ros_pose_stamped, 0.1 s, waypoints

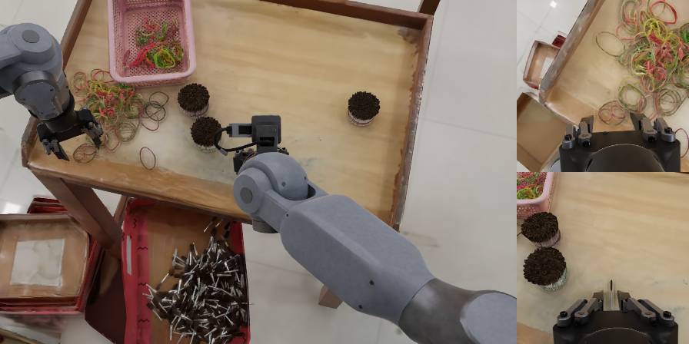R 530 215 199, 45 35 -82, 62 -79 0, 21. L 349 479 202, 0 0 -100, 84 -54 0, 56. Camera 144 -44 1193, 33 22 -92, 56 -83 0
right_pose: {position: {x: 0.5299, y: 0.2148, z: 0.1987}, orientation: {x: -0.901, y: -0.312, z: -0.284, w: 0.098}}
right_gripper: {position: 0.0206}
left_pose: {position: {x: 0.3487, y: 0.4789, z: 0.2024}, orientation: {x: 0.876, y: 0.482, z: 0.001, w: 0.000}}
left_gripper: {position: 0.0557}

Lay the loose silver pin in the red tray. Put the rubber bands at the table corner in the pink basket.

right_pose: {position: {x: 0.5298, y: 0.2149, z: 0.1961}, orientation: {x: -0.900, y: -0.311, z: -0.289, w: 0.101}}
right_gripper: {position: 0.0136}
left_pose: {position: {x: 0.3497, y: 0.4803, z: 0.1985}, orientation: {x: 0.878, y: 0.479, z: 0.001, w: 0.000}}
left_gripper: {position: 0.0564}
